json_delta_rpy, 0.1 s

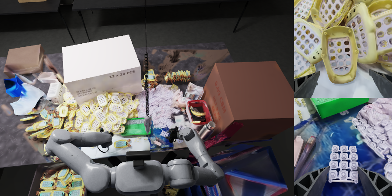R 374 -216 15, 32 57 -75, 87 -49 0, 43. L 355 293 64, 37 26 -89, 42 -90 -9, 76. Camera -126 -27 1407, 53 -3 -85, -5 -100 0

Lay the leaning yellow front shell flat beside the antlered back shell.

{"right": {"position": {"x": 0.1, "y": 0.2, "z": 2.8}, "grip": 0.44}, "left": {"position": {"x": -1.2, "y": 0.6, "z": -0.8}, "rotation": {"roll": -0.2, "pitch": -0.2, "yaw": 1.0}, "grip": 0.93}}
